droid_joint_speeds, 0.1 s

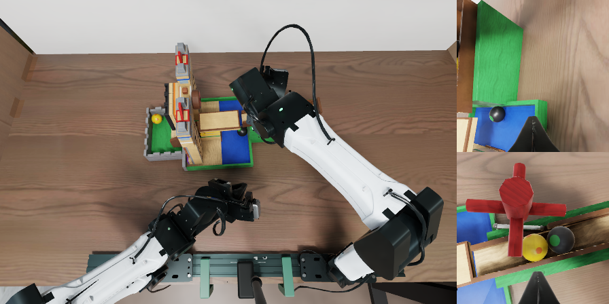R joints 37 103 93 -53 31 38, 397 -66 222, 61 -20 -77, -20 -98 9, 0. L joints -50 59 18 10 0 51, 207 10 142, 56 -65 -51, -73 -12 -67, 0. Camera 60 37 806, 34 2 -94, 0 -100 -2

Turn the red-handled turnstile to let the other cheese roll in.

[-0.11, 0.08, -0.12, 0.25, -0.05, -0.11, 1.00, 0.00, 0.00, 0.00, 0.00, 0.00, 0.00, 1.00]
